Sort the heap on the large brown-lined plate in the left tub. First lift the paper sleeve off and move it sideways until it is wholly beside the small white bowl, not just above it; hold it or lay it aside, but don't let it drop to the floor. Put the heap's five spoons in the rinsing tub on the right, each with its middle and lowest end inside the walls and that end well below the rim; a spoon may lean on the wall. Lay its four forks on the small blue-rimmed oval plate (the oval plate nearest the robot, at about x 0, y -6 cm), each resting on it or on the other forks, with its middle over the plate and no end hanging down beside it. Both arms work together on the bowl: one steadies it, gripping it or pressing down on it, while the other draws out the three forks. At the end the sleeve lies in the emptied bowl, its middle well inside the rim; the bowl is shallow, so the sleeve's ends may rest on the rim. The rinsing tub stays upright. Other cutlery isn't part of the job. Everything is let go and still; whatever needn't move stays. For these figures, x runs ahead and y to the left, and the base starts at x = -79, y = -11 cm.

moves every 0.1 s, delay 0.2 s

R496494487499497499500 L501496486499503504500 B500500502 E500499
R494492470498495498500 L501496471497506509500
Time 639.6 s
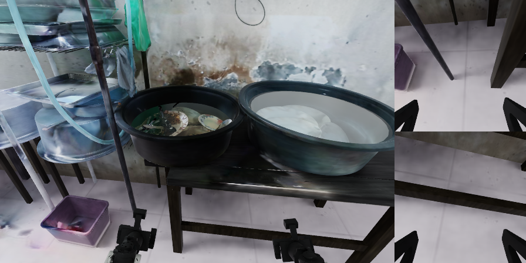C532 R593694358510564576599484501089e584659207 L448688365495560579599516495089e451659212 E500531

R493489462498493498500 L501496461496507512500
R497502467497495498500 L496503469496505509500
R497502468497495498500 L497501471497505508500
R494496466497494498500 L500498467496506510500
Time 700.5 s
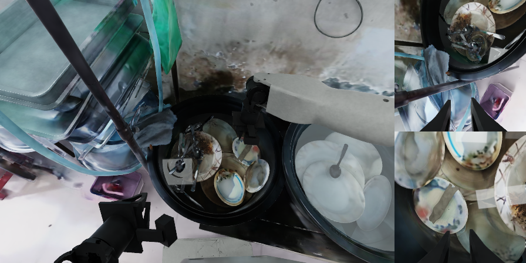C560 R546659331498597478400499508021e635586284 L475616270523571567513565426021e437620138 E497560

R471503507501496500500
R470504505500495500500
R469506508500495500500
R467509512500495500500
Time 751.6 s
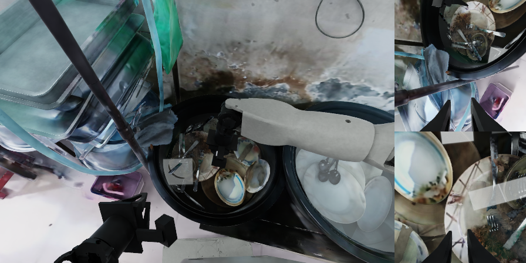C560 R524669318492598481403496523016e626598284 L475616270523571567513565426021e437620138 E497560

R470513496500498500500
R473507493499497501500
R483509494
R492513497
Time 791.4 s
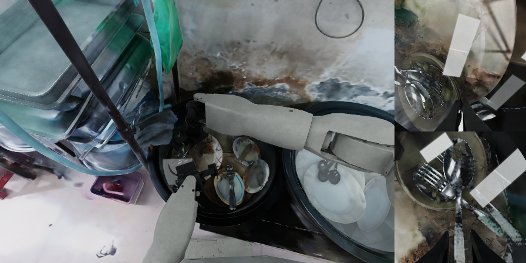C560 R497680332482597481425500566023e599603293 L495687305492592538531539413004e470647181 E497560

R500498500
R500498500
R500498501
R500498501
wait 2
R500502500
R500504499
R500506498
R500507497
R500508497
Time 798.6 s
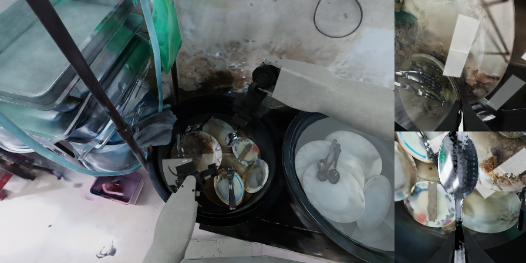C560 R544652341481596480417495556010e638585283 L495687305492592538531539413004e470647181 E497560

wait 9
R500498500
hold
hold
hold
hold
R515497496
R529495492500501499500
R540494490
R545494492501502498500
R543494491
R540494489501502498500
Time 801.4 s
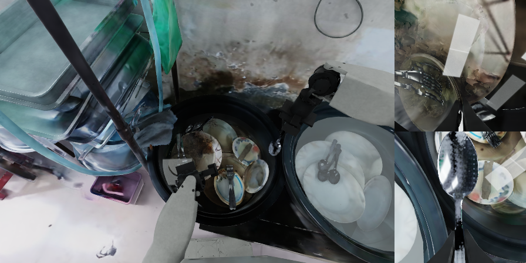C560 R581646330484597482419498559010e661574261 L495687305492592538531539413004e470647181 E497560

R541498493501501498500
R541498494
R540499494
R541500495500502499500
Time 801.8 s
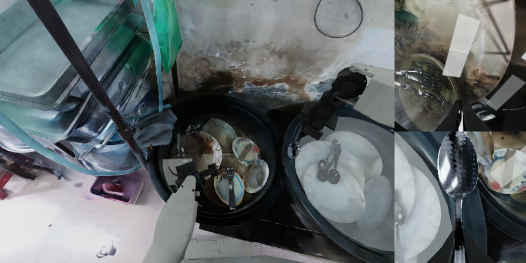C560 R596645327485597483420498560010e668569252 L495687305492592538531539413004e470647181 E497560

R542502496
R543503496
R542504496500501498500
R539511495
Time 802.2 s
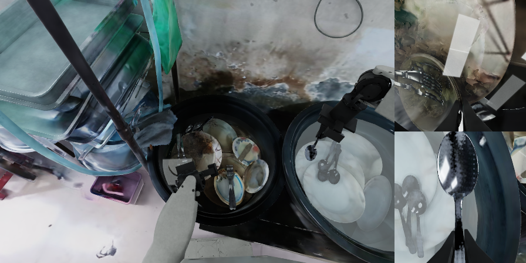C560 R610645325485597483420498560010e672566244 L495687305492592538531539413004e470647181 E497560

R536518495
R533522493
R528528492
R523532494
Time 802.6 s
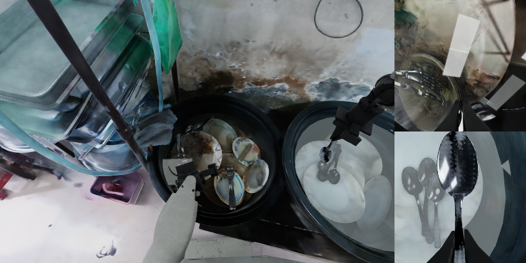C560 R623649324486598484420498561010e674564239 L495687305492592538531539413004e470647181 E497560

R518532494
R511522495
R506518496
R505517498
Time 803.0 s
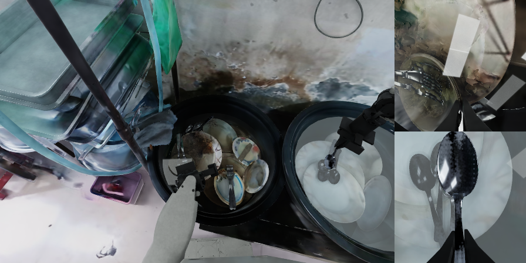C560 R632661322487598484421500562010e674565237 L495687305492592538531539413004e470647181 E497560

R505517497
R506513498e499507498
R504511497e499506497
R504513494
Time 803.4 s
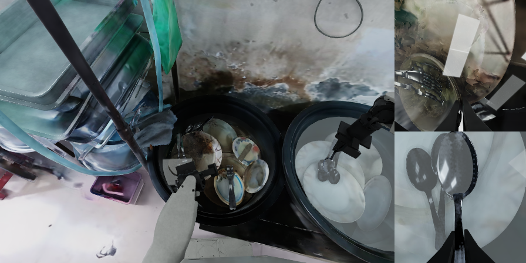C560 R634667322487598484421499561010e673567238 L495687305492592538531539413004e470647181 E497560

R503512493
R502508497
R502507499
R503507499
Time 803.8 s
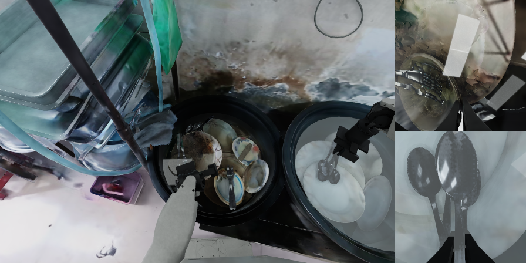C560 R635671320487598483421500561010e673569237 L495687305492592538531539413004e470647181 E497560

R502504499500500500520
R501501498500500500520
R501500498500500500515
hold
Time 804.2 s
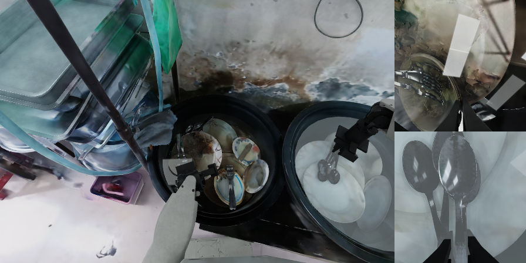C560 R636672321486598484421499562021e673570238 L495687305492592538531539413004e470647181 E497560

R501500499
hold
hold
hold
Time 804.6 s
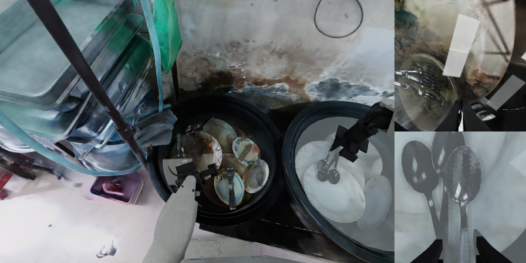C560 R636672321486598484421499562029e673570238 L495687305492592538531539413004e470647181 E497560

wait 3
R493478501
R485456503
R477444505
R477438513
R473454509502498501500
R469470503500495502500
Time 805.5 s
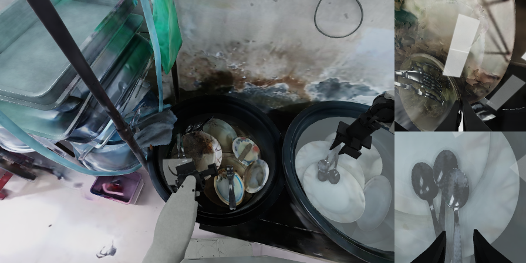C560 R630660320487597482421501561029e674567237 L495687305492592538531539413004e470647181 E497560

R467478502499494502500
R462488500498493503500
R457493502499492504500
R458497501499491504500
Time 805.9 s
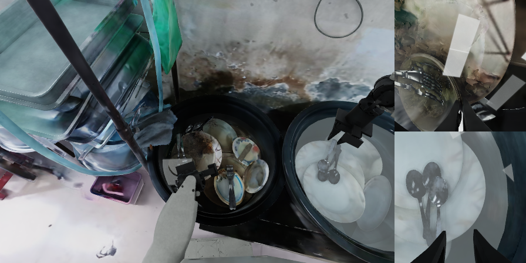C560 R619648322486597481417499556029e673565239 L495687305492592538531539413004e470647181 E497560

R473497501499494503500
R473498500499494503500e492511512
R468498500499493503500
R461499500498492503500
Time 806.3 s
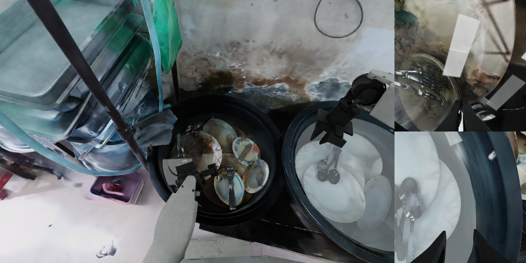C560 R605648323484596479413496549029e670569246 L495687305492592538531539413004e470647181 E497560

R470504496498494502500
R470502499498494503500
R469501501498493503500
R463502502498492503500
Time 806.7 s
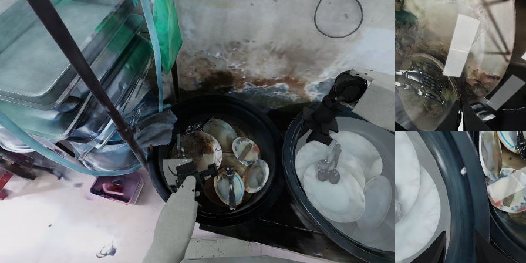C560 R594647324482595476409493541029e666574252 L495687305492592538531539413004e470647181 E497560

R470501500499494503500
R470501500499494503494
R470502502499494502494
R464504503499493503489
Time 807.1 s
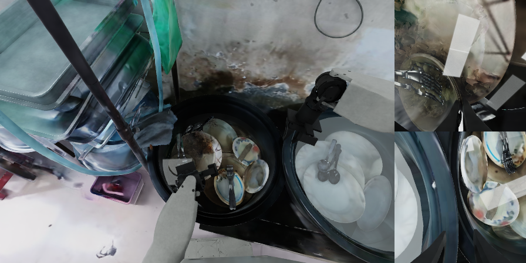C560 R582649324481594472406491534028e661578258 L495687305492592538531539413004e470647181 E497560

R470502501499495503493
R471502502499496502500
R470504503499496501500
R465506505499495501500e478505523
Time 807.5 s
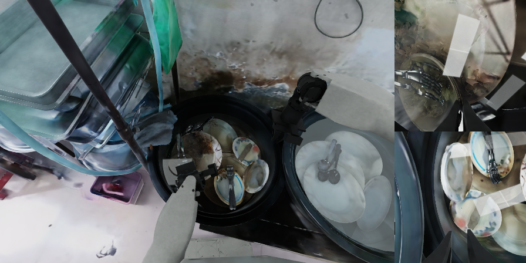C560 R572651324480593470404488527016e657582263 L495687305492592538531539413004e470647181 E497560

R471503502499496502500e484500519
R471501505500496502500
R470502509501497502500
R465506508500496502500
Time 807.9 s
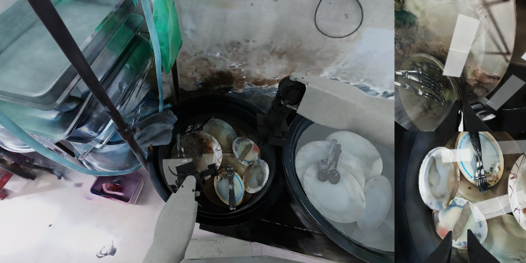C560 R560655324480592466403487522016e649585271 L495687305492592538531539413004e470647181 E497560

R471503503499496502500
R471504502499496502500
R470507505499496502500
R464510506499496502500
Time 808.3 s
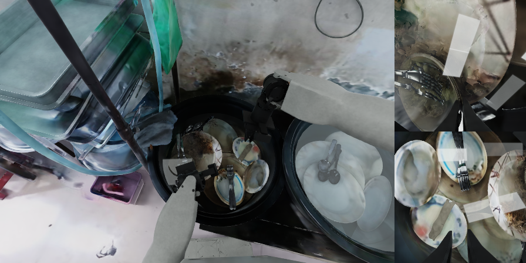C560 R549657327480592466403485518016e642588277 L495687305492592538531539413004e470647181 E497560

R471505502500496502500e479501516
R470504501499496502500e479499516
R471506505499495501500
R465505512500496502500
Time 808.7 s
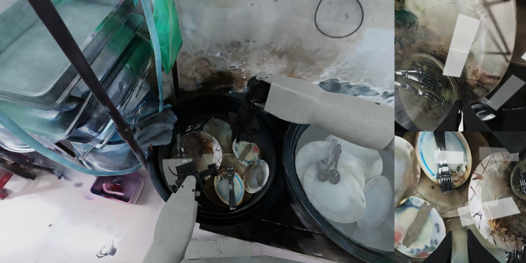C560 R538661328479591463402483513016e633592282 L495687305492592538531539413004e470647181 E497560

R471501505500496502500
R471503502500496502500
R469506505500496502500
R465509508499496502500
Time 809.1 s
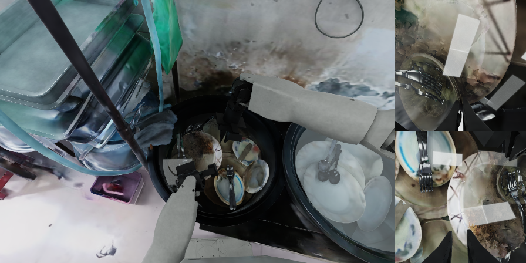C560 R528664331479590462402481509016e624594288 L495687305492592538531539413004e470647181 E497560

R471504502499496502500
R470504501499496502500
R468506503499496502500
R465510507499496501500
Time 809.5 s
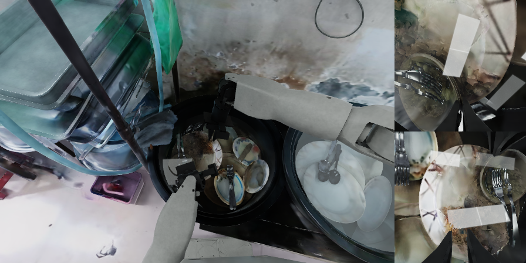C560 R517666333479589460402479504016e614596292 L495687305492592538531539413004e470647181 E497560

R472504502500496501500
R469503500500496502500
R468507502499496503500
R469510506499496502500
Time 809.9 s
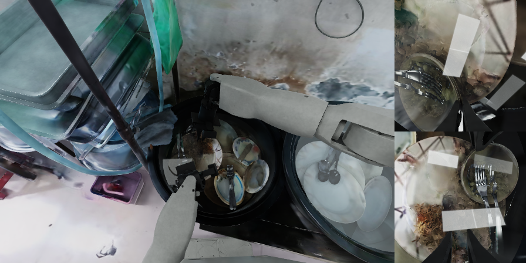C560 R506669335479589459403477500016e602598295 L495687305492592538531539413004e470647181 E497560

R473506501499496501500e472498507
R480508494e481499503
R489511494
R493511496
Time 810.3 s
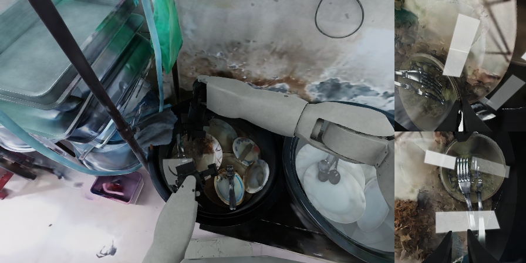C560 R497674336480588457403476495016e593600296 L495687305492592538531539413004e470647181 E497560

R496510497
R495508496
R493506495
R493504495500499501500
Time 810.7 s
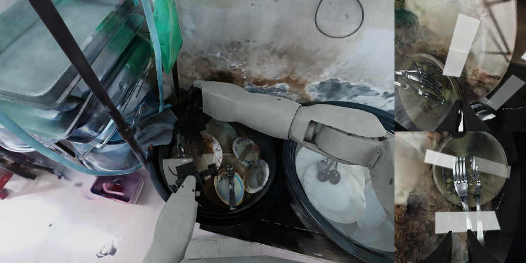C560 R495678336480588458403476495016e590601296 L495687305492592538531539413004e470647181 E497560

R495504497
R496505497e496497501
R497505497e496497502
R497502498
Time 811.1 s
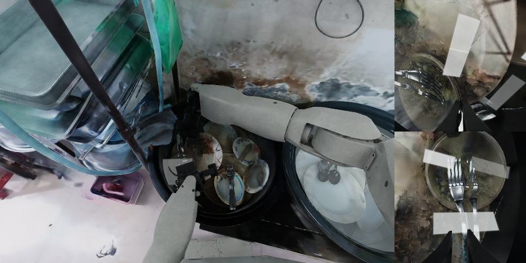C560 R493681334479588457403475495016e588603296 L495687305492592538531539413004e470647181 E497560

R498498501
R498497501
R498497501
R499497501
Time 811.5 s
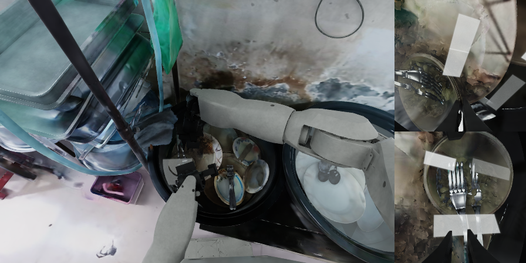C560 R493684332480588456403476495016e587603295 L495687305492592538531539413004e470647181 E497560

R499497501
R499497500
R499497500
R499498500
R500498501
R500498500
R500498500
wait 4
R499501499
R498503497
R496505495
R495505495
R496505495
R497505495
R498506495
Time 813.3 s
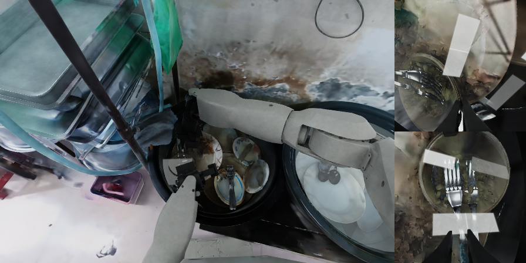C560 R491684332480588457403475494016e587603295 L495687305492592538531539413004e470647181 E497560

R499507495
R499506495
R499504496
R499502497
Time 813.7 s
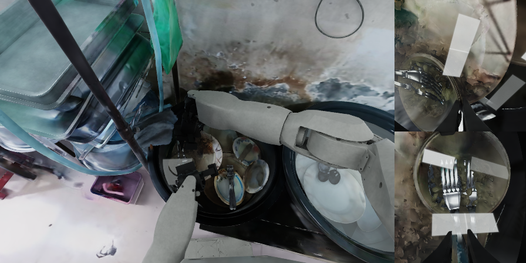C560 R490685332480588457403475494016e586604295 L495687305492592538531539413004e470647181 E497560

R499501498499500500494
R500500499499500500494
R500500499500500500492
R500500498500499500494
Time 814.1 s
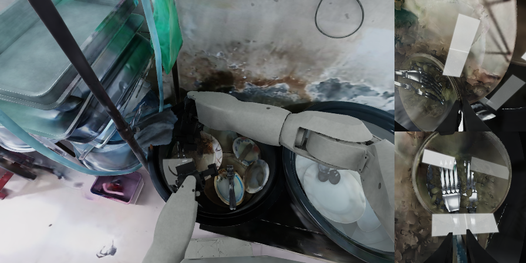C560 R490686331480588457403475494012e585604295 L495687305492592538531539413004e470647181 E497560

R500500498499500500495
hold
hold
hold
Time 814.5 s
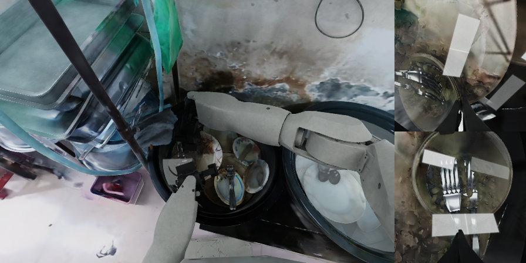C560 R490686331480588457403475495000e585604295 L495687305492592538531539413004e470647181 E497560

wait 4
R501499500500500500516
R501499500500500500516
R501499500501499500513
R502500501
R502500501
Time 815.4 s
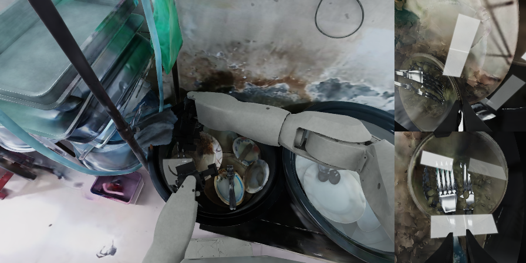C560 R489686331479587456404474495014e585604295 L495687305492592538531539413004e470647181 E497560

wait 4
R500500499
R500502498
R500500500
hold
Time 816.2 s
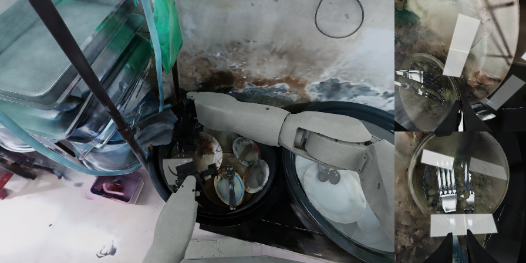C560 R489686331479588457404474494014e585605295 L495687305492592538531539413004e470647181 E497560

hold
hold
R501500500500500500495
R501500500500500500495
R501500500500500500492
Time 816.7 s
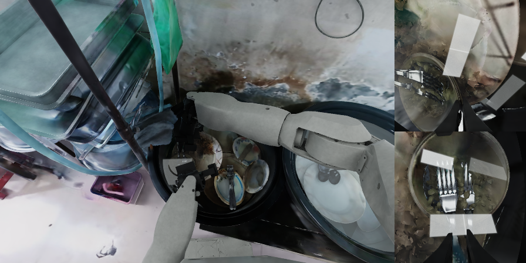C560 R489686331479588457404474493014e585605295 L495687305492592538531539413004e470647181 E497560

R499499499500500500494
R499498499500500500495
R499497499
R499497500
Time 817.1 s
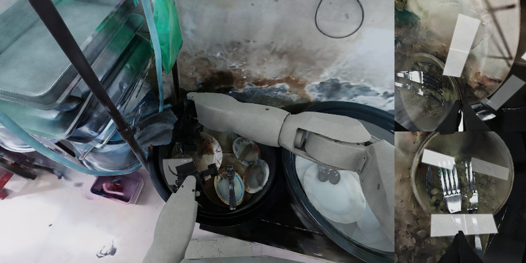C560 R490687331480588457404474493000e585605294 L495687305492592538531539413004e470647181 E497560

R499497500
R499498500500500500504
R499498500
R499498500
R500498501
R500498501
R500498500
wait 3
R500499500500500500516
R500499500500500500516
R501499501500500500513
R500498500
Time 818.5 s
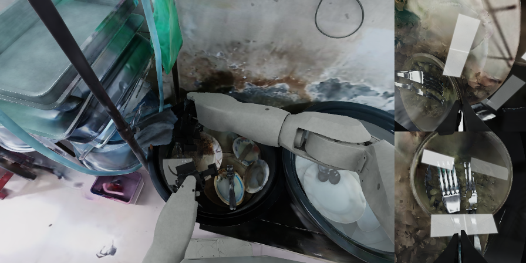C560 R490687331480588457404474493008e585605294 L495687305492592538531539413004e470647181 E497560

R499498501
R499498501
R499498500
R499498500
R499498500
R499499499
R499501499
R499502498
R498503498
R498501499
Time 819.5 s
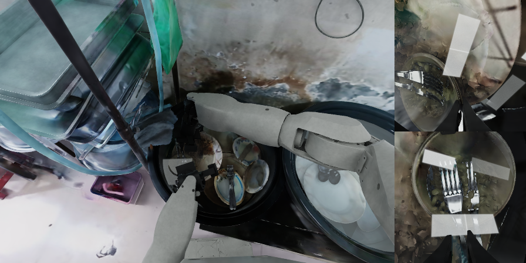C560 R490687331480588457403475493015e585605294 L495687305492592538531539413004e470647181 E497560

hold
hold
hold
hold
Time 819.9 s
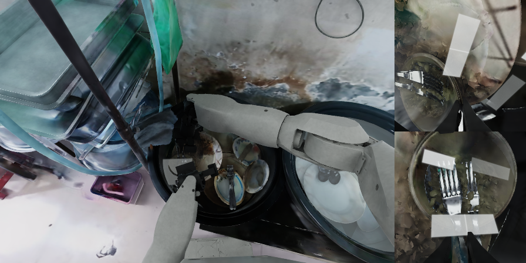C560 R490688330480588457403475494015e584605294 L495687305492592538531539413004e470647181 E497560

R500499500500500500494
R500499500500500500494
R500499500500500500492
R500499500500500500494
R501499500500500500495
R501499500500500500495
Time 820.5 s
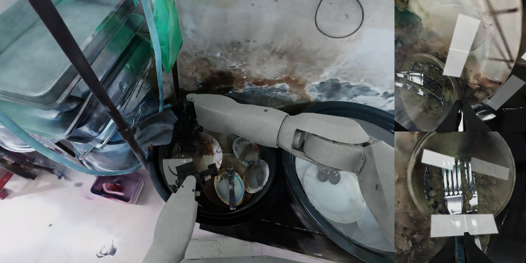C560 R489688330479588457404474494008e584605294 L495687305492592538531539413004e470647181 E497560

R501499500500500500495
R501499500500500500495
R501499500500500500504
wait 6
R502491501
R504484503
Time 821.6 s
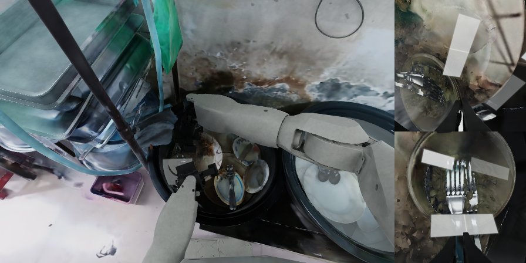C560 R489688330479588457404474494007e584605294 L495687305492592538531539413004e470647181 E497560

R511478509
R516476514
R529469525501503500500
R539465531502504501500
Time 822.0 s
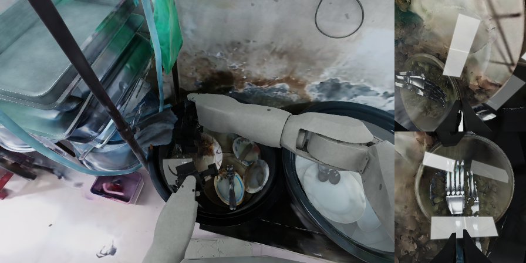C560 R492686329480587456404475493007e588604294 L495687305492592538531539413004e470647181 E497560

R544472526502504500500
R544480519501503499500
R540484511500503500500
R522488505
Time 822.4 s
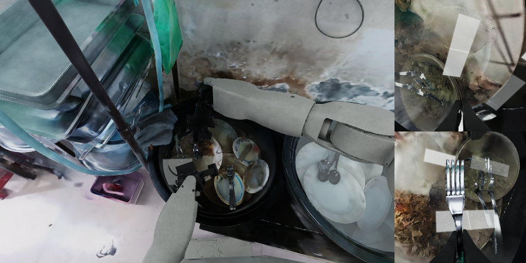C560 R505675339478588459403475497007e599598296 L495687305492592538531539413004e470647181 E497560

R524495497
R528497492500501501500
R536497488
R530500495
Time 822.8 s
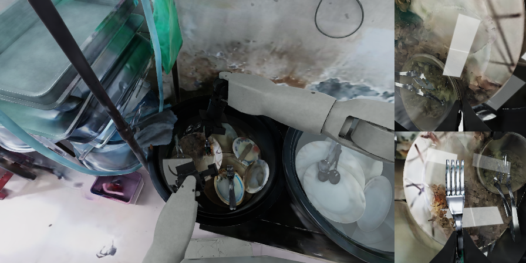C560 R515671339477588459403474498007e609595295 L495687305492592538531539413004e470647181 E497560

R530501495501503499500
R528499489
R531498483500502502500
R526501491
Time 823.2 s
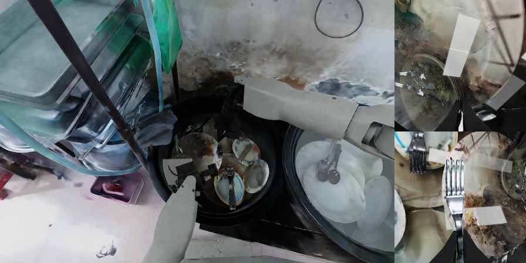C560 R527672336477589460403474499007e619594290 L495687305492592538531539413004e470647181 E497560

R524502487e524492489
R519501477500502500500e526492486
R519501467
R515502467500502500500
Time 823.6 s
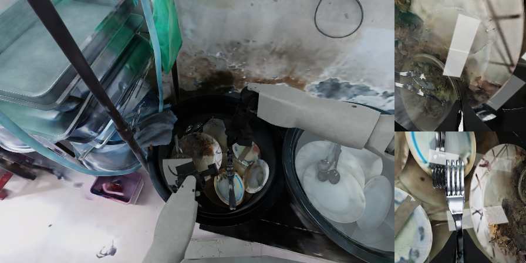C560 R536674329475588461404473502007e629594284 L495687305492592538531539413004e470647181 E497560

R510505466
R501505461500502501500
R497501474
R497501474
